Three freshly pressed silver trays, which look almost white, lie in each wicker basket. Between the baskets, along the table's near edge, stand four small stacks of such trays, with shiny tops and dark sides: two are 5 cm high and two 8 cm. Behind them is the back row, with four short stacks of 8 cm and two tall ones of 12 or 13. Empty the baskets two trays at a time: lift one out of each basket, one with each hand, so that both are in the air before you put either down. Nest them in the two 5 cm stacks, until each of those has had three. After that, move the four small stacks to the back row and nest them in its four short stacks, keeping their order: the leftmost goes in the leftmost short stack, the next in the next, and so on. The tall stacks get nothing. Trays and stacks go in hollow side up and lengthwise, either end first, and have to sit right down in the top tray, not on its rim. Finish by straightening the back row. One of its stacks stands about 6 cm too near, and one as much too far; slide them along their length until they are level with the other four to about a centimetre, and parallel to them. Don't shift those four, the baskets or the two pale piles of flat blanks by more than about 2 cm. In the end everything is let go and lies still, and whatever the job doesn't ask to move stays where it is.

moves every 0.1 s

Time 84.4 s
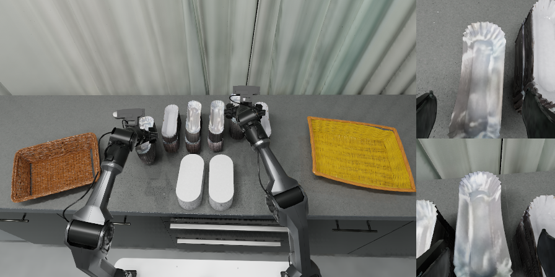C556 R531704419503568573600500496073 L436706391494576564600502508074

R491501500 L497511501497500498500
R492500500 L499510502498501498500
R494500499 L501511502498501498500
R496499499 L504511503
R497498499 L505510504
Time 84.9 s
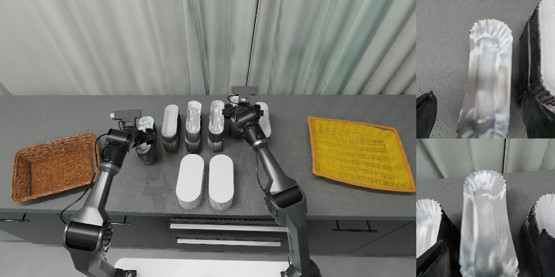C556 R530705419502568573600500496073 L434706390494577564600502507074

R497499499 L505509504
R497498499 L505509504
R498499499 L504508504
R498499500 L503508503
L502507502
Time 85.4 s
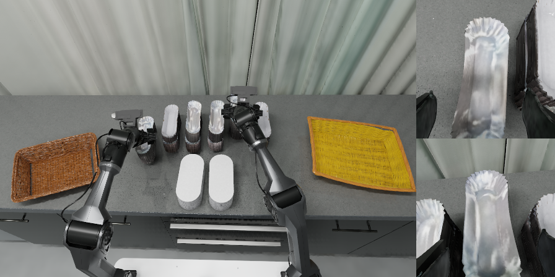C556 R529705419503568573600500496073 L435707390496577563600500507074

L501504501
hold
hold
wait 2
R500508501500499500500 L501511502
R500516503500498500500 L502522503
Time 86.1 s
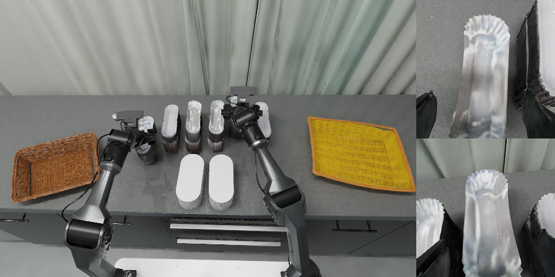C556 R529706419503569573600500496073 L435710391496577563600500507074

R500524504 L502534503500501500505
R500525504 L502540503500501500505
R502514503502499501500 L501530502
R503509502 L500525502
R503507501 L500523502
